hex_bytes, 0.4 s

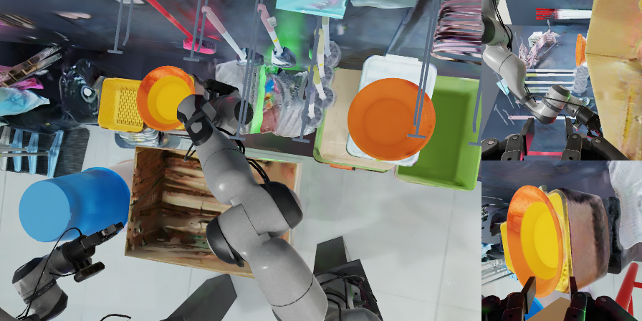R -459 1363 183, -65 75 14, 72 66 -20, 42. L -645 1123 -210, 86 1 51, -1 100 -1, 40. Camera 1999, -21 98 0, 98 21 0

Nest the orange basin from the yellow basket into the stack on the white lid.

81680C80F80D7FE8018538008008008008008008D2
